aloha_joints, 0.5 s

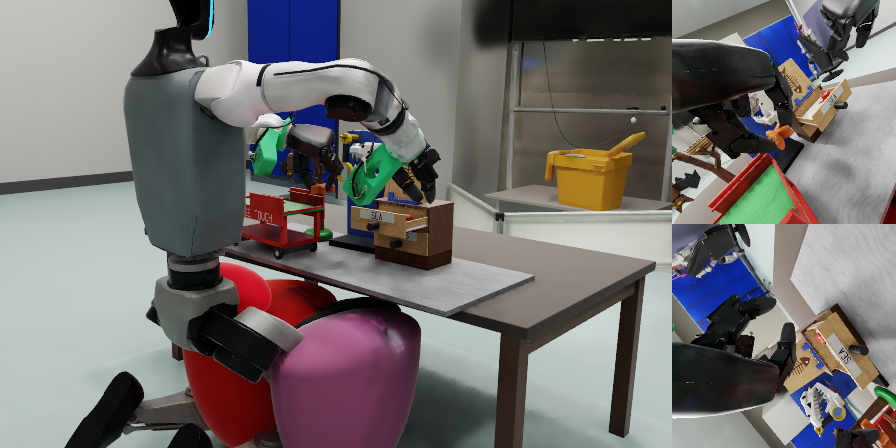R joints -56 -84 82 -4 -49 -6 -27, 333 -224 171, 61 -30 -74, 31 94 -13, 30, tips 3 66 133, 1 105 126, -42 41 60. L joints -58 52 -73 -18 37 15 -9, 311 28 165, 39 9 -92, -30 95 -3, 25, tips 5 -70 129, 1 -103 125, -42 -40 59. Camera -521 -933 352, 66 72 -20, 74 -67 0
[-1.005, 0.900, -1.279, -0.310, 0.642, 0.264, -0.157, 0.27, 0.005, -0.070, 0.129, 0.001, -0.103, 0.125, -0.042, -0.040, 0.059, -0.984, -1.470, 1.424, -0.078, -0.852, -0.100, -0.473, 0.32, 0.003, 0.066, 0.133, 0.001, 0.105, 0.126, -0.042, 0.041, 0.060]

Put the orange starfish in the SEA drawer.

[-1.164, 0.527, -1.307, 0.074, 0.635, 0.163, -0.196, 0.00, 0.005, -0.070, 0.129, 0.001, -0.104, 0.125, -0.042, -0.040, 0.059, -0.963, -1.519, 1.441, -0.016, -0.869, -0.152, -0.567, 0.39, 0.003, 0.066, 0.133, 0.001, 0.105, 0.126, -0.042, 0.041, 0.060]
